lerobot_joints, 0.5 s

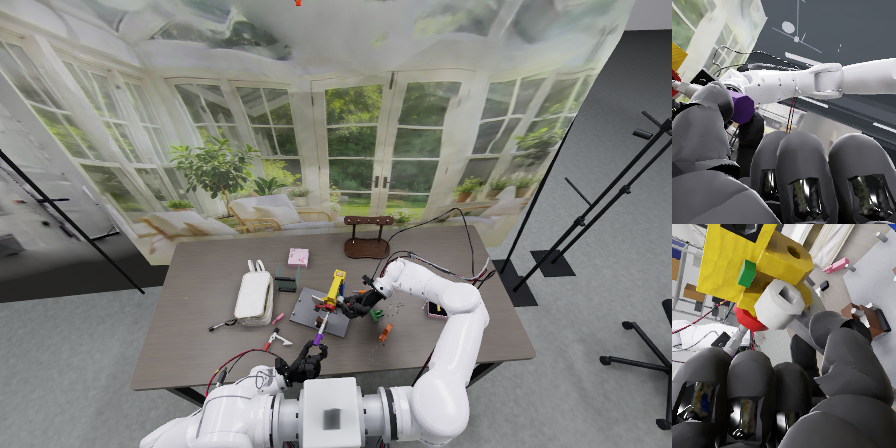R joints -5 -55 -34 -70 -115 45 -75, 403 -54 185, 37 78 -51, 91 -41 3, 7, tips -9 -141 202, -1 -148 191, -10 -118 108, 4 -116 106, 15 -113 97. L joints 101 -41 -43 -99 -118 44 -36, 257 50 211, 80 -31 52, -36 -93 1, 16, tips -9 143 196, -1 155 181, -8 128 111, 4 125 96, 20 119 86. Camera -103 -8 1268, 65 -3 -76, -5 -100 -1
{"right_j1.pos": -4.8, "right_j2.pos": -54.6, "right_j3.pos": -33.9, "right_j4.pos": -69.6, "right_j5.pos": -115.4, "right_j6.pos": 44.6, "right_j7.pos": -75.2, "right_grip.pos": 7, "right_thumb_x.pos": -8.9, "right_thumb_y.pos": -141.4, "right_thumb_z.pos": 201.9, "right_index_x.pos": -0.6, "right_index_y.pos": -148.1, "right_index_z.pos": 191.1, "right_middle_x.pos": -9.8, "right_middle_y.pos": -117.6, "right_middle_z.pos": 108.0, "right_ring_x.pos": 4.2, "right_ring_y.pos": -115.5, "right_ring_z.pos": 106.5, "right_little_x.pos": 15.2, "right_little_y.pos": -112.7, "right_little_z.pos": 96.6, "left_j1.pos": 101.0, "left_j2.pos": -40.8, "left_j3.pos": -42.7, "left_j4.pos": -99.4, "left_j5.pos": -117.9, "left_j6.pos": 44.4, "left_j7.pos": -36.5, "left_grip.pos": 17, "left_thumb_x.pos": -9.3, "left_thumb_y.pos": 143.5, "left_thumb_z.pos": 196.0, "left_index_x.pos": -1.4, "left_index_y.pos": 155.1, "left_index_z.pos": 181.3, "left_middle_x.pos": -7.9, "left_middle_y.pos": 128.4, "left_middle_z.pos": 111.2, "left_ring_x.pos": 4.3, "left_ring_y.pos": 124.9, "left_ring_z.pos": 96.3, "left_little_x.pos": 20.3, "left_little_y.pos": 118.7, "left_little_z.pos": 86.2}

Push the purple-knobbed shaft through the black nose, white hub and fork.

{"right_j1.pos": -4.9, "right_j2.pos": -53.8, "right_j3.pos": -34.0, "right_j4.pos": -70.4, "right_j5.pos": -117.3, "right_j6.pos": 46.0, "right_j7.pos": -72.9, "right_grip.pos": 0, "right_thumb_x.pos": -9.2, "right_thumb_y.pos": -141.8, "right_thumb_z.pos": 201.8, "right_index_x.pos": -0.7, "right_index_y.pos": -148.4, "right_index_z.pos": 191.3, "right_middle_x.pos": -9.7, "right_middle_y.pos": -117.6, "right_middle_z.pos": 108.1, "right_ring_x.pos": 4.2, "right_ring_y.pos": -115.5, "right_ring_z.pos": 106.5, "right_little_x.pos": 15.1, "right_little_y.pos": -112.8, "right_little_z.pos": 96.4, "left_j1.pos": 101.0, "left_j2.pos": -40.8, "left_j3.pos": -42.7, "left_j4.pos": -99.4, "left_j5.pos": -117.9, "left_j6.pos": 44.4, "left_j7.pos": -36.5, "left_grip.pos": 0, "left_thumb_x.pos": -9.6, "left_thumb_y.pos": 143.9, "left_thumb_z.pos": 195.9, "left_index_x.pos": -1.5, "left_index_y.pos": 155.3, "left_index_z.pos": 181.4, "left_middle_x.pos": -8.0, "left_middle_y.pos": 128.5, "left_middle_z.pos": 111.1, "left_ring_x.pos": 4.3, "left_ring_y.pos": 124.9, "left_ring_z.pos": 96.3, "left_little_x.pos": 20.3, "left_little_y.pos": 118.7, "left_little_z.pos": 86.2}
